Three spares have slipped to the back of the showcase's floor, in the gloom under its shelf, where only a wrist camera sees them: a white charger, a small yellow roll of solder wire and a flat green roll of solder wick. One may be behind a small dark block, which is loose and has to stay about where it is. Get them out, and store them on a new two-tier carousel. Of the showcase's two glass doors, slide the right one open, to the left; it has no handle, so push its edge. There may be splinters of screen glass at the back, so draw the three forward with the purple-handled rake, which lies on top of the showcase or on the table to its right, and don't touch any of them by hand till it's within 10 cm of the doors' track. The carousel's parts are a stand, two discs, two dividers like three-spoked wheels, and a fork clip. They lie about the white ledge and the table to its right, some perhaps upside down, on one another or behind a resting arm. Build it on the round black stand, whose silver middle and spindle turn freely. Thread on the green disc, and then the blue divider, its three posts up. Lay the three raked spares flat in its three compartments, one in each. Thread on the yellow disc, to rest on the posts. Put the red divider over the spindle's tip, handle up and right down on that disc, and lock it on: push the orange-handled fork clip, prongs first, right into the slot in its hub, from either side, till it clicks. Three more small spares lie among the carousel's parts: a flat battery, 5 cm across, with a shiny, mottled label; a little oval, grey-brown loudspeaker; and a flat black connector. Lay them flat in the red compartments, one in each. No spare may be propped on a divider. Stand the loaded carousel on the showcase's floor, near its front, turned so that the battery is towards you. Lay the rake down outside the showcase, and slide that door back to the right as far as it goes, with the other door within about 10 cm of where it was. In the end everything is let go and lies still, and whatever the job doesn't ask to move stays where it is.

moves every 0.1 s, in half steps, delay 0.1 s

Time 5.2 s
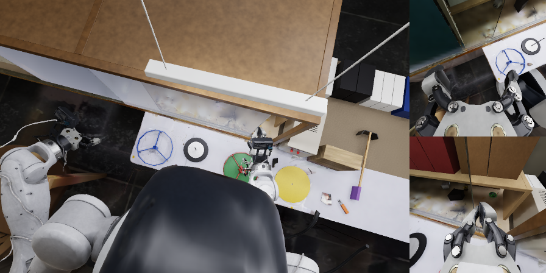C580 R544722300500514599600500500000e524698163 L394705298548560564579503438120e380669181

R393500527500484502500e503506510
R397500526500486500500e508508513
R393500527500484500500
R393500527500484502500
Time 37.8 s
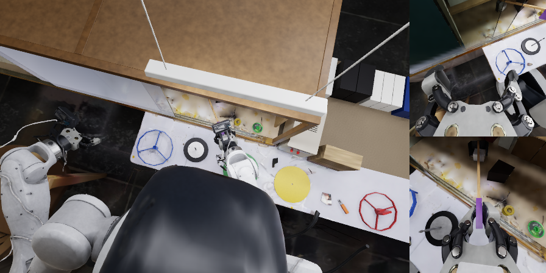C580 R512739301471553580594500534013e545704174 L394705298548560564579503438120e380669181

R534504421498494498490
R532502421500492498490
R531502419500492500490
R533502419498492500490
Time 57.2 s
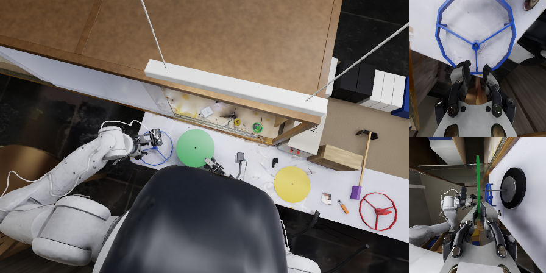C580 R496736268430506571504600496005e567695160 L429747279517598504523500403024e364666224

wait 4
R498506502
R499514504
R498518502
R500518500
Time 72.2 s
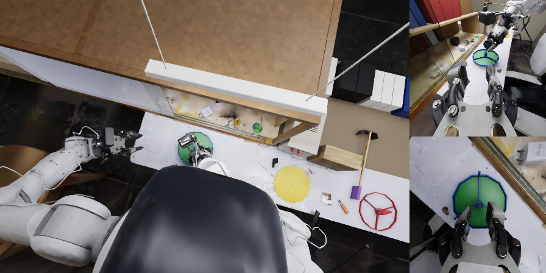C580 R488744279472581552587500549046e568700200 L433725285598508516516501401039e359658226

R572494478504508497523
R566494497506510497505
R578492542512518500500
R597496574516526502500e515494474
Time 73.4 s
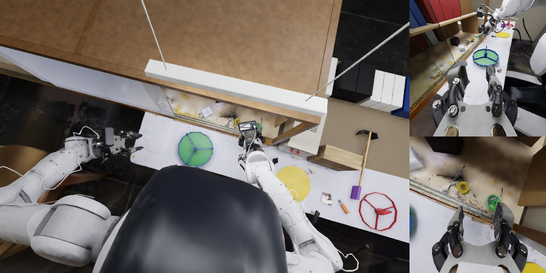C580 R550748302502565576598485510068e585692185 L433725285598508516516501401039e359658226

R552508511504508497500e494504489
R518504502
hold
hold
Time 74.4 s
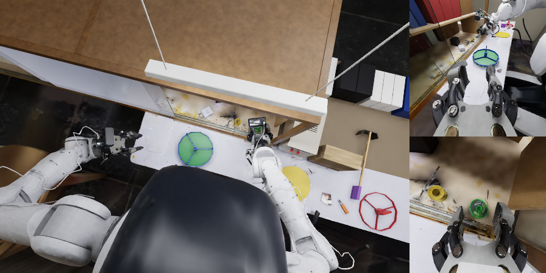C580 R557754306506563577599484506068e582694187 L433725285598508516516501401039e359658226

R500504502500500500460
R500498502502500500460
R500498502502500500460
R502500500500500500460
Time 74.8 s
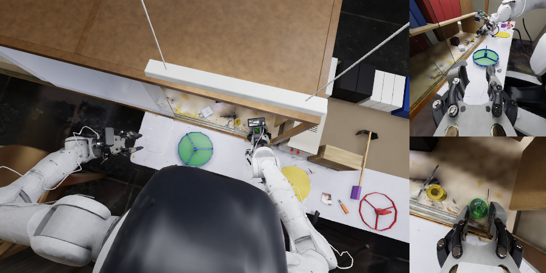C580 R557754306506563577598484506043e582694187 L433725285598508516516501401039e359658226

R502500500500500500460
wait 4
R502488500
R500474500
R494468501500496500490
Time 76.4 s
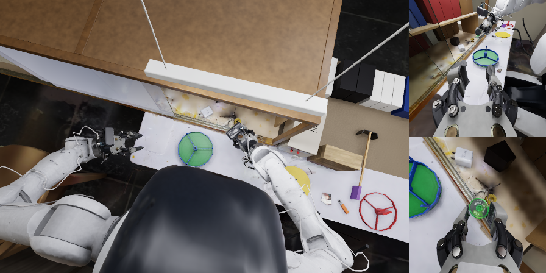C580 R527745299455563563572484567043e590688192 L433725285598508516516501401039e359658226

R393486486502428500490e475512570
R391488485502428500490
R391490485502428500490
R404494489502436498490
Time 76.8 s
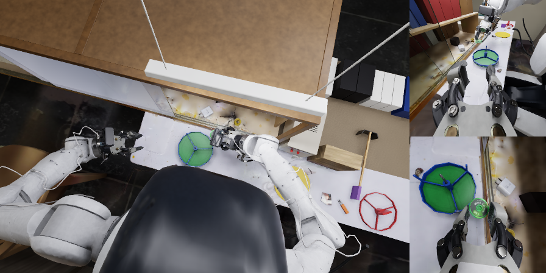C580 R502743293426562526520484597043e585688208 L433725285598508516516501401039e359658226

R418496493502444498490
R449506497502468498490e481474571
R476516501502488498490e500472544
R495532495
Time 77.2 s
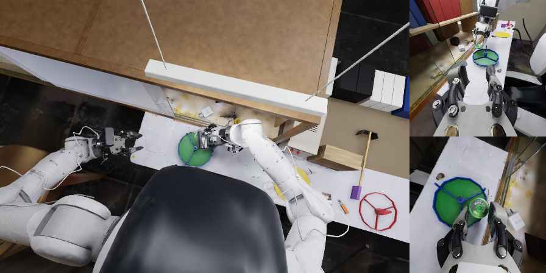C580 R490743291422562506495483598043e579687222 L433725285598508516516501401039e359658226

R499536496
R497522496
R500508498e505490509
Re508488511
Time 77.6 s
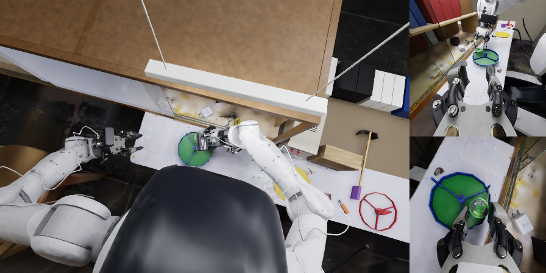C580 R490748291423563506494483598043e579686224 L433725285598508516516501401039e359658226

R503500504
hold
hold
hold
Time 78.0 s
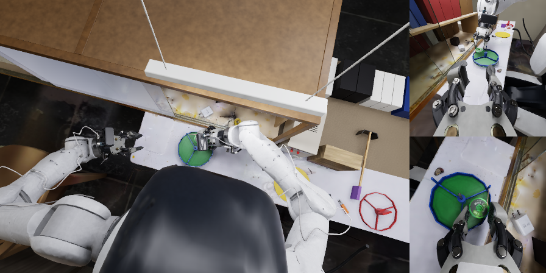C580 R490748291423563506494483598043e580684225 L433725285598508516516501401039e359658226

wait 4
R500512498
R499522496
R499526494
R499524494e502486518
R500514498498500500514e506484517
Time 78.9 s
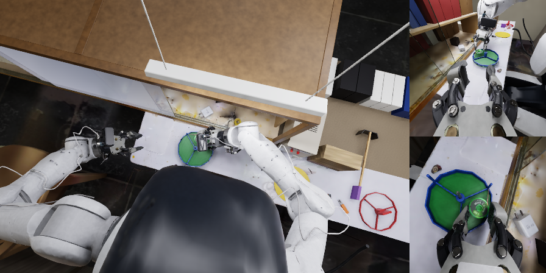C580 R489751290422562506495483598043e579684225 L433725285598508516516501401039e359658226

R506506499500498498506
hold
hold
hold
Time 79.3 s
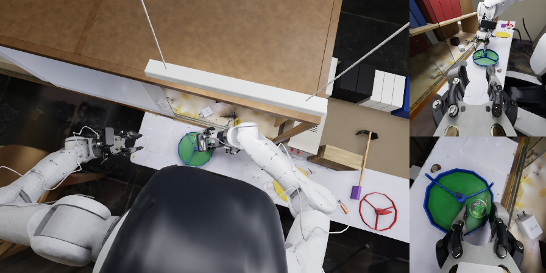C580 R489752291422563506494483598048e580683227 L433725285598508516516501401039e359658226

hold
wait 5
R500492500 L526510513503496504520
R500482500 L550518528505490507520
R503466508 L583520543509486509512
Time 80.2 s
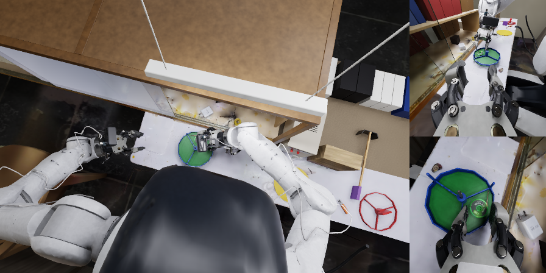C580 R489752290423563505493483598048e580682227 L436727286598511518518502402051e360660226

R506456511e522470513 L598524553512482511500
R515464508500506500532e531468508 L610520556512480513500
R526480498500508498532 L610520554510480515500
R567490471495524497521 L612516551506480515500
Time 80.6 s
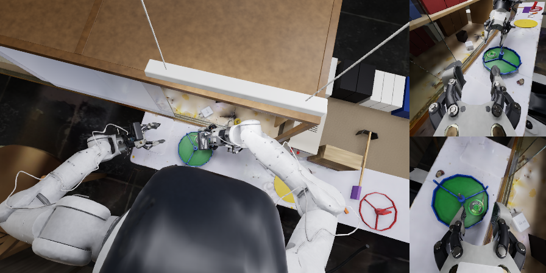C580 R492745291423563508496484599076e587677224 L457734298591522534532513406058e368672223

R604488450491540495500 L614516549504478516500
R627502438486542490500 L616514549504476518500e576576492
R625508443484538488500 L616514551503478520500e589576500
R626516449482532486500 L613508557499478520500
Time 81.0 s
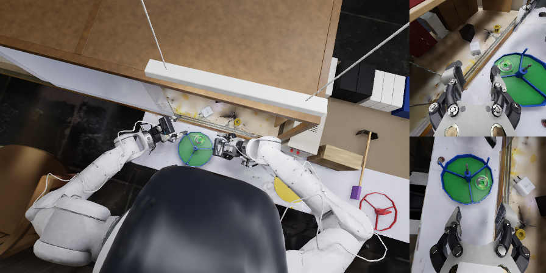C580 R512744282430568522520490597080e599672210 L476740307581534547543520412058e380684222

R629524452480530487500 L610504564497478521500
R632524458478528487500e529464431 L595500558498482518500
R633522456478526489500e524464436 L575498550498486514500
R631516456481528491500 L540498527497492508500
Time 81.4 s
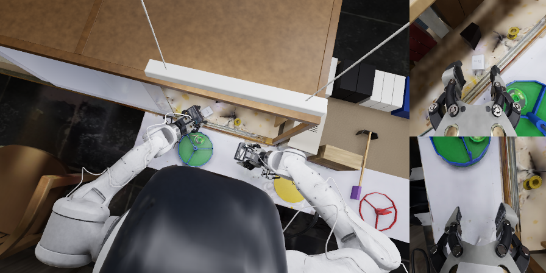C580 R541748271442578524541502591080e608662194 L496742320566548558553527419058e398695228

R633516454481528491500 L517496510
R635514451483530490500
R634512449482532488500
R636514447484534486500
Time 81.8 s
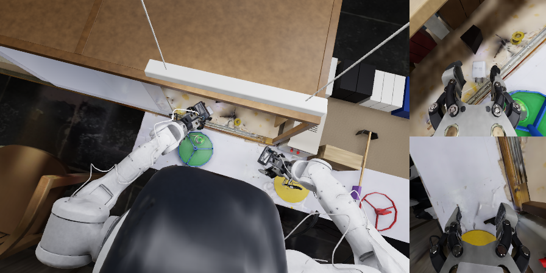C580 R567751261453585524560511580080e611653184 L498742321565549559553527420058e402696230

R634514449486534484500
R634514447486534486500
R634514447486534486500
R615512456486528488500
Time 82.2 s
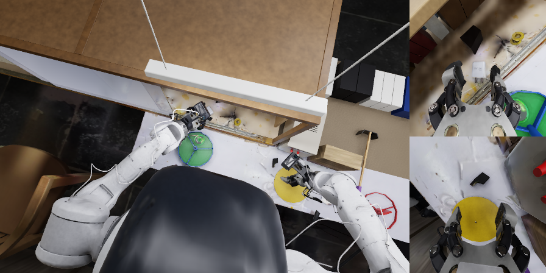C580 R590753253465590525575511565080e613645178 L498742321565548559553527420058e402697230

R592510465489522491500
R548506483495512497500
R519504491
hold
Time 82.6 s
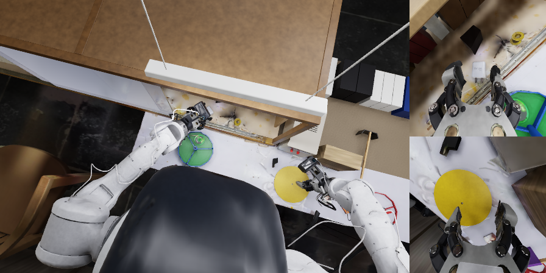C580 R605754248473593524583510554080e613642176 L498742321565548559553527420058e402697230

hold
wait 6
L505520507
L512542515
L510546511
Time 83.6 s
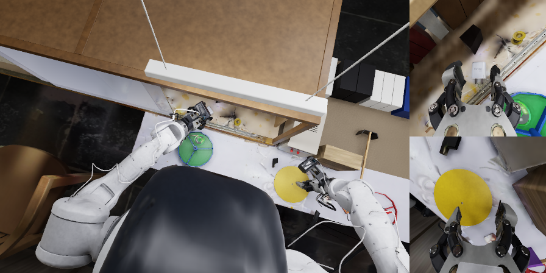C580 R605754247473593524584510554080e613642176 L499744322565548559553527420058e403697230

L503538506
L500522502500500500460
L500508500500500500460
L500500500502500498460
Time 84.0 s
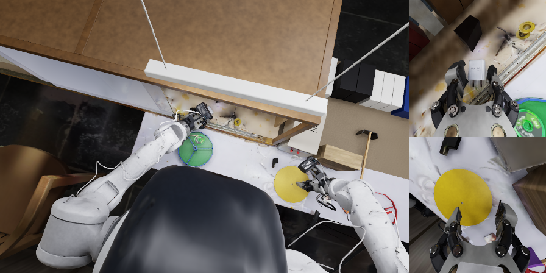C580 R605754247473593524584510554080e613642176 L500751324565549559553527420042e406697232

L500498500500500498460
L500502498500500500460
L500500498500502500460
hold
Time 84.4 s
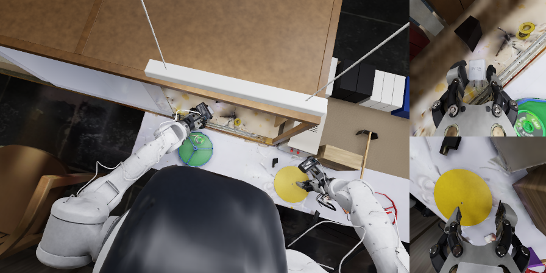C580 R605754247473593524584510554080e613642176 L500751324565548559553527420042e406697232

hold
hold
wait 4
L500486500
L500472500
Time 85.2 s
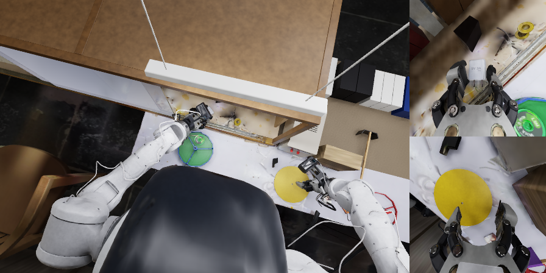C580 R605754247473593524584510554080e613642176 L500750323565548558553527419042e405697232

L501466492
L500470482
L504468441502506498490
L505464406503510495490
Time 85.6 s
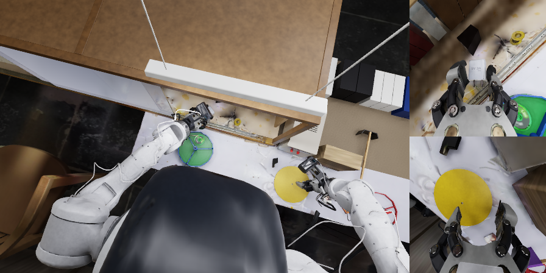C580 R605754247473593524584510554080e613642176 L500743320566547558552527419042e403697230

L508472380499514496490
L507478374497514496490
L509486374498514498490
L511490371498516498490
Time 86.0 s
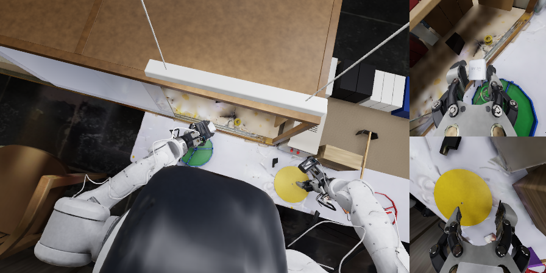C580 R605754247473593524584510554080e613642176 L502737299572545552545527415042e394694219

L501494377496516499490
L492496380494514501490e462468443
L467512408497502505490e465464438
L448526430499492506490
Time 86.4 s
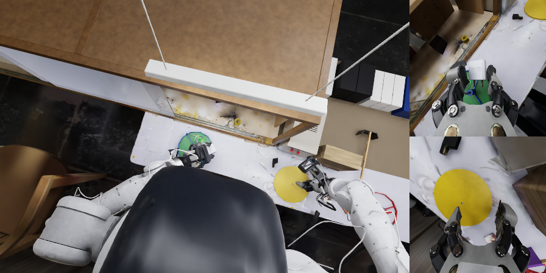C580 R605754247473593524584510554080e613642176 L501736276577546545537525411042e387688209

L450538460501490506490
L467540478501492504490
L481542494
L490540501
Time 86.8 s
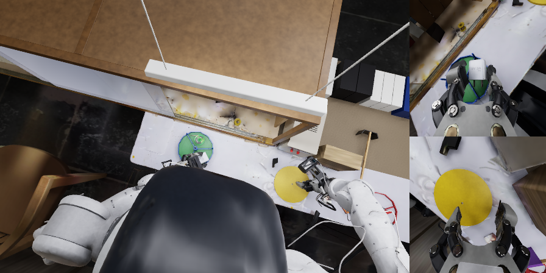C580 R605754247473593524584510554080e613642176 L493744269573548549541527413042e383684202

L497522505
L501508504
hold
hold
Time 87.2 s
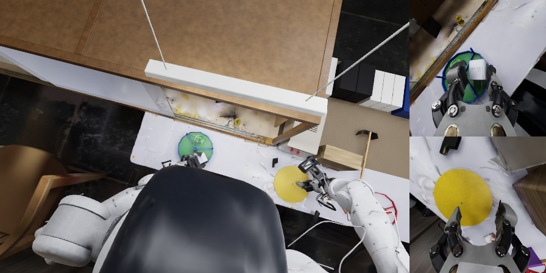C580 R605754247473593524584510554080e613642176 L493746269573548549541527413042e383684203

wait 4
L497510505
L493520509
L493524509
L497522506
L498512502498500500514
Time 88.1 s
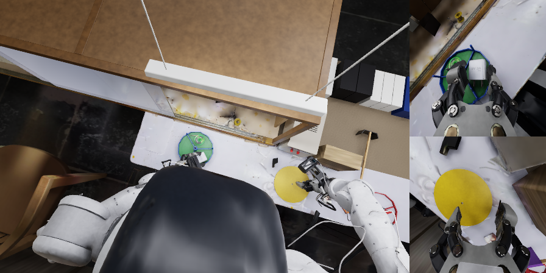C580 R605754247473593524584510554080e613642176 L492750270573548549541527413042e384685203

L498504500498500500506
hold
hold
hold
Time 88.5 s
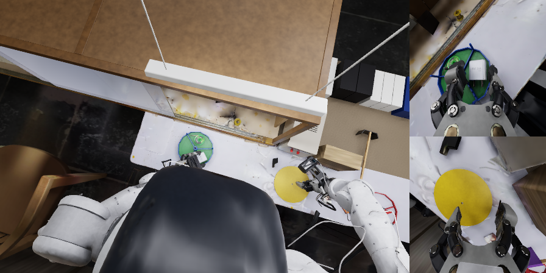C580 R605754247473593524584510554080e613642176 L492751270573548549541526413048e384685203

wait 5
L500492500
L500484500
L503458494
L506440487
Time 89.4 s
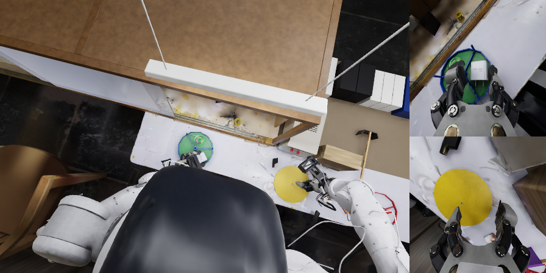C580 R605754247473593524584510554080e613642176 L492748270572549549541527413047e384685203

L517438492502502498500
L522448499502504498500
L545464520502506498506
L566474541501508496506
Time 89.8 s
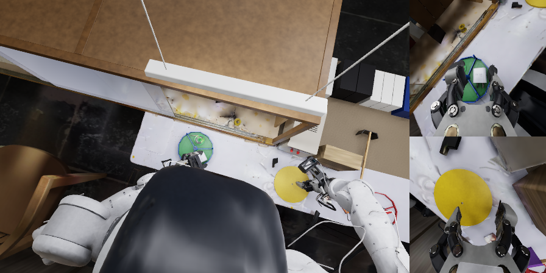C580 R605754247473593524584510554080e613642176 L495738270573548548540527412048e384685204

L585494573499508496500
L593512592500508500500
L589506607503512506500
L586494611501518508500
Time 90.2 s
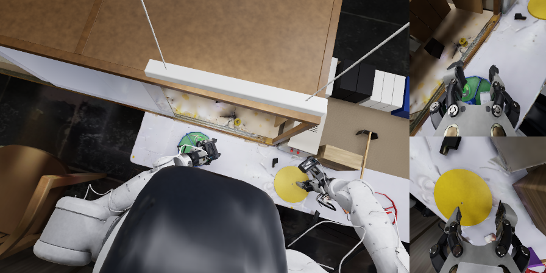C580 R605754247473593524584510554080e613642176 L511739283576549542534525409052e397694215

L586502613503512504500e604526595
L588518611502504498500e610514582
L574536583499504494500
L556538567499506492500
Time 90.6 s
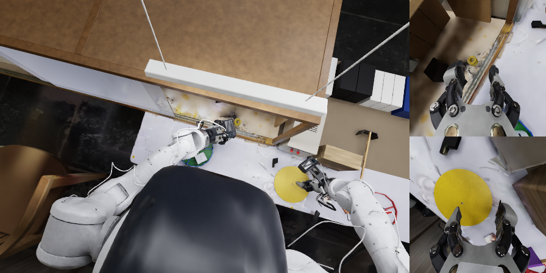C580 R605754247473593524584510554080e613642176 L528741304579550536526526407052e416699232

L529526534
L512508511
L506500497
L504498497
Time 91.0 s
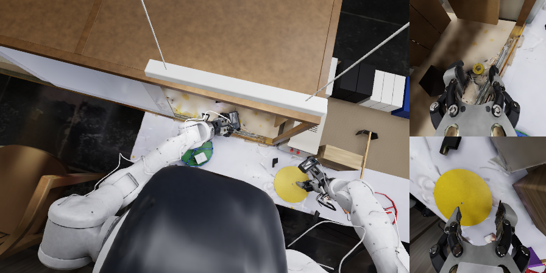C580 R605754247473593524584510554080e613642176 L533745310581548534525525406052e423699239

L504498497
L504498497
L504498497
L504500497
L504500497
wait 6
L509518509
L518536516
L512540513
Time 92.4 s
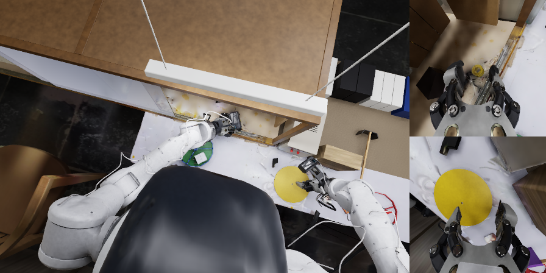C580 R605754247473593524584510554080e613642176 L534748311581548534525525406052e424698240

L503534506
L500520502500498502460
L500506500500498502460
L502500498500500500460
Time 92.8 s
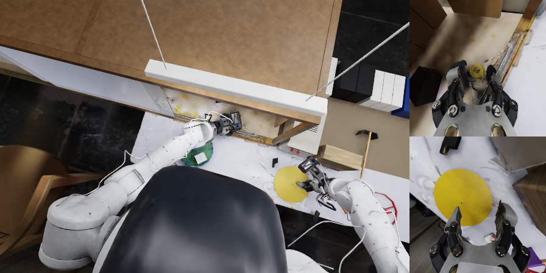C580 R605754247473593524584510554080e613642176 L535753312581548534525525406036e427698242

L500500498500500500469
L498502498500500500469
L498502498500500500469
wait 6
L500486500
L500472500
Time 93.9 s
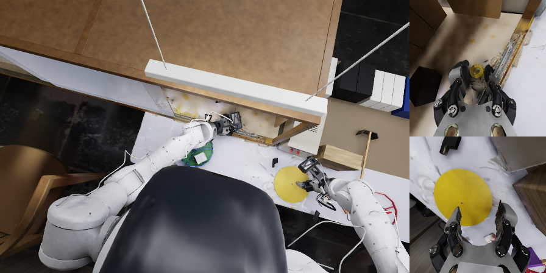C580 R605754247473593524584510554080e613642176 L535753312581548535525525406031e427698242

L492466499500502500490
L484470500500504500490
L446472489498512500490
L414468479498520502490
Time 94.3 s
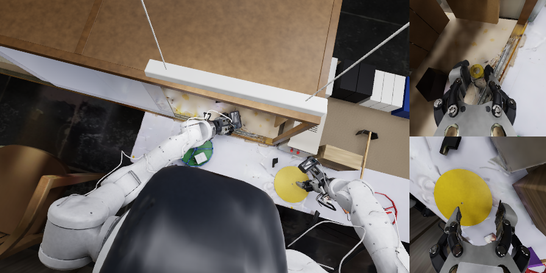C580 R605754247473593524584510554080e613642176 L532746310582548530520524405031e419697240

L389478473500520502490
L390482464502518498490
L385490459500516498490
L386490461500516500490
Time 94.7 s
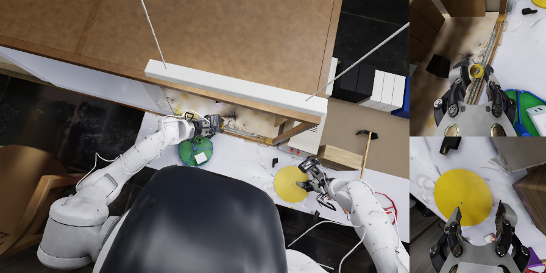C580 R605754247473593524584510554080e613642176 L512742304586548519508525403031e403695238

L386490461500518502490
L385492457498518502490
L393502444498518502490
L402512431498516502490
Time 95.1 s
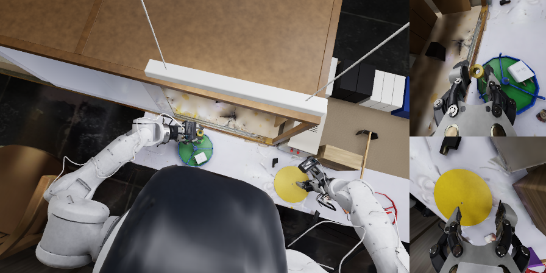C580 R605754247473593524584510554080e613642176 L490740295588548508495524403031e384686235

L428518427500516502490
L450520430502514502490e452454490
L477520453500508500490e476474499
L490526473
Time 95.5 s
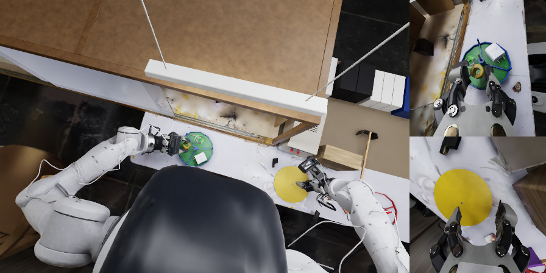C580 R605754247473593524584510554080e613642176 L477743282588548500486525404031e373677232

L501530494
L506534499
L506520501
L505504503
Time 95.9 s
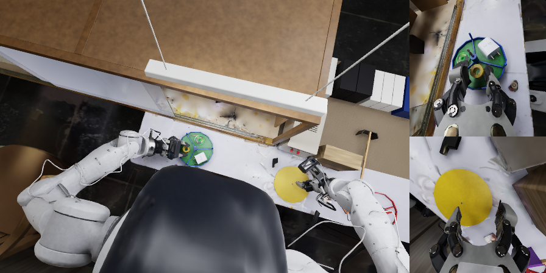C580 R605754247473593524584510554080e613642176 L477749279587548498484525404031e373678232

L503498504
L503498504
L503498504
hold
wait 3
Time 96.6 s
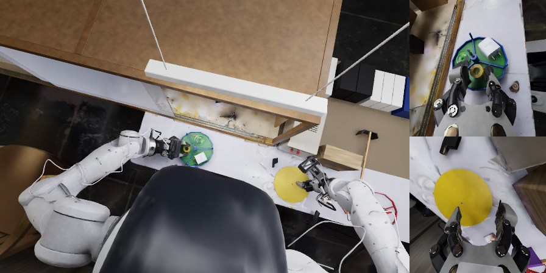C580 R605754247473593524584510554080e613642176 L477749280588548498485525404031e374678232

hold
L500512502
L503524504
L502526502
L500522500
L500512500502500500514
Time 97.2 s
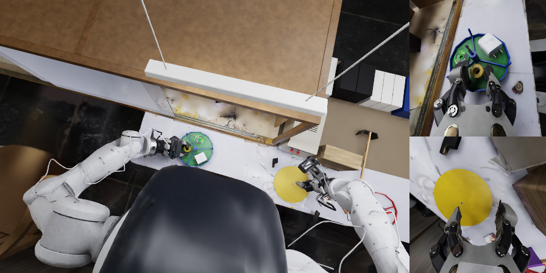C580 R605754247473593524584510554080e613642176 L477753280588548499485525404031e376680232

L500504500500500500506
hold
hold
hold
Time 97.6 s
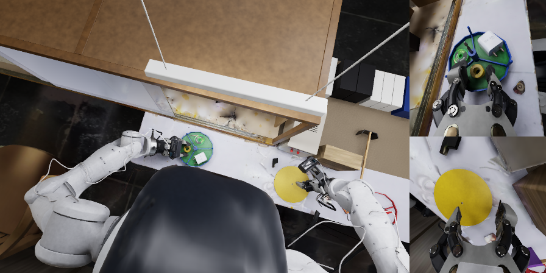C580 R605754247473593524584510554080e613642176 L477753280588548499485525404037e376680233

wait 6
R500518500 L500492500
R500534500 L500484500
R497534496 L496462499
R499522496 L492446497
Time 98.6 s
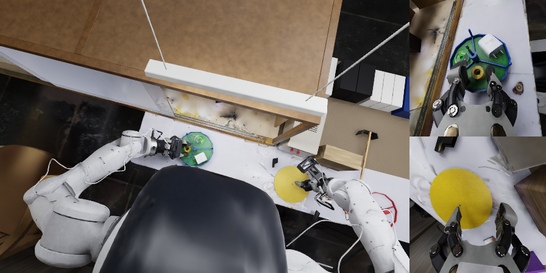C580 R605759247473593524584510554080e612644177 L477750280588548499485524404037e374679232

R497512496 L482450498
R493508495 L472464502500500498500
R487504494 L435470511491500495500
R481502493 L404470519485498492500
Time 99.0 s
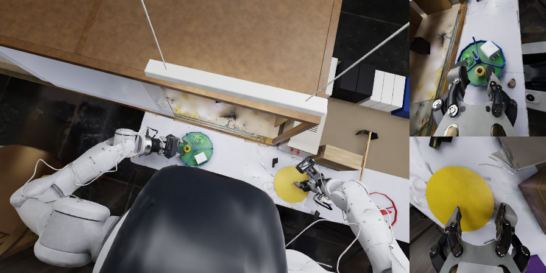C580 R604760247473593524584510554080e612645177 L473742280589546498485523404037e370673232

R470502484 L379474529483494494500
R458502475 L374474525481494494500
R447502469 L374472525481494496500
R445500469 L374470525482492498500
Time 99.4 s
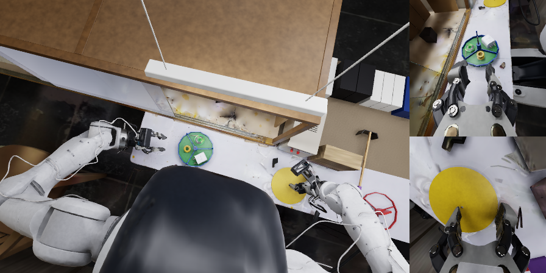C580 R599760244474593525584509553080e612643176 L451735285592539494489511401037e362661234

R443500469 L394474520486492500500
R445500469 L416480518488492500500
R445502467 L455490508494496501500e492468515
R445502467 L482500502e496478515
